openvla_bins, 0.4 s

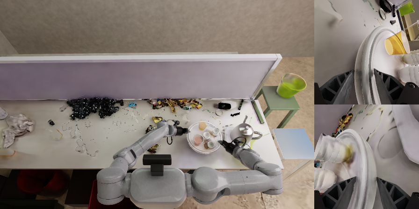R 450 274 1334, -40 -18 90, 68 60 42, 33. L 228 210 1384, 75 16 64, 66 -22 -72, 31. Camera 1333, -2 -57 -82

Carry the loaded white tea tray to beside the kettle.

130 132 134 128 128 128 1 129 132 134 128 128 128 0
